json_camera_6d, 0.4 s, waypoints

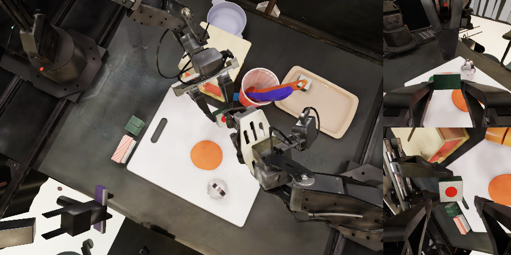R 84 -6 525, -31 -44 84, 33 78 53, 57. L 67 -32 561, 42 88 21, -89 44 -9, 35. Camera 707, 0 -19 -98
{"right": {"position": [0.084, -0.006, 0.525], "rotation": [0.895, -0.437, 0.094, 0.327, 0.783, 0.530], "gripper": 0.057}, "left": {"position": [0.067, -0.032, 0.561], "rotation": [0.173, 0.153, -0.973, -0.892, 0.443, -0.089], "gripper": 0.035}}

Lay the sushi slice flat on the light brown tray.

{"right": {"position": [0.074, -0.021, 0.550], "rotation": [0.889, -0.446, 0.106, 0.330, 0.784, 0.525], "gripper": 0.058}, "left": {"position": [0.067, -0.032, 0.561], "rotation": [0.173, 0.152, -0.973, -0.892, 0.442, -0.089], "gripper": 0.000}}
